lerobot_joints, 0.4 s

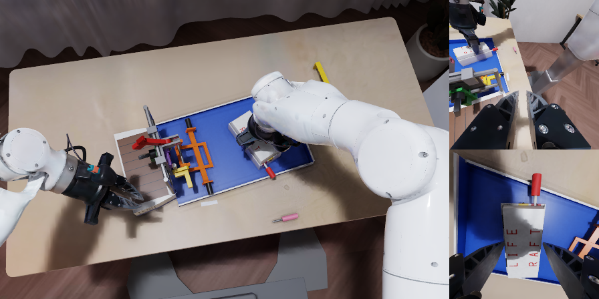R joints 14 -78 -61 -70 -39 -40 4, 509 -114 62, 8 6 -99, -44 90 2, 70. L joints 24 -25 -15 -90 -36 9 -85, 345 184 198, -28 -64 -71, -96 22 18, 11. Camera 172 15 999, 31 -4 -95, -14 -99 0
{"right_j1.pos": 13.7, "right_j2.pos": -78.1, "right_j3.pos": -61.1, "right_j4.pos": -69.6, "right_j5.pos": -39.1, "right_j6.pos": -40.0, "right_j7.pos": 3.7, "right_grip.pos": 81, "left_j1.pos": 24.2, "left_j2.pos": -24.6, "left_j3.pos": -14.8, "left_j4.pos": -90.4, "left_j5.pos": -35.7, "left_j6.pos": 9.4, "left_j7.pos": -84.8, "left_grip.pos": 12}

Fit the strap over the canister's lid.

{"right_j1.pos": 18.5, "right_j2.pos": -76.8, "right_j3.pos": -61.0, "right_j4.pos": -73.5, "right_j5.pos": -38.0, "right_j6.pos": -41.5, "right_j7.pos": 4.5, "right_grip.pos": 82, "left_j1.pos": 24.2, "left_j2.pos": -24.6, "left_j3.pos": -14.8, "left_j4.pos": -90.4, "left_j5.pos": -35.7, "left_j6.pos": 9.4, "left_j7.pos": -84.8, "left_grip.pos": 12}
